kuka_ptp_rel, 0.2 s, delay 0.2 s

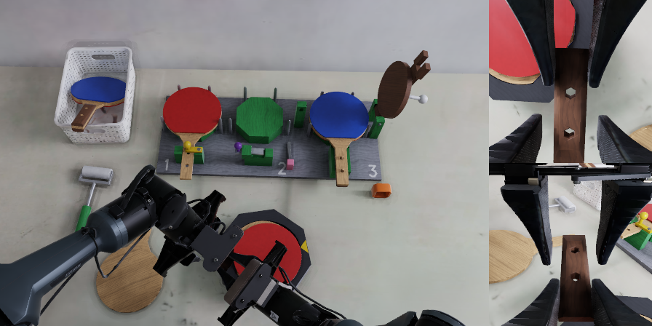R joints 54 100 -19 2 -56 -9, 232 -6 117, 59 73 -33, 80 -58 15, 23. L joints -40 104 -72 -12 56 92, 260 36 121, 3 -21 -98, -81 57 -15, 45. Camera -2 -50 946, 46 2 -89, 4 -100 0

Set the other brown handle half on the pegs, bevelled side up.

R: PTP_REL {A1 -0.28, A2 0.02, A3 0.13, A4 0.21, A5 -0.08, A6 0.06}
R: GRIP(0.1)
L: PTP_REL {A1 2.11, A2 0.92, A3 -2.23, A4 -0.22, A5 0.66, A6 -3.66}
L: GRIP(45.9)
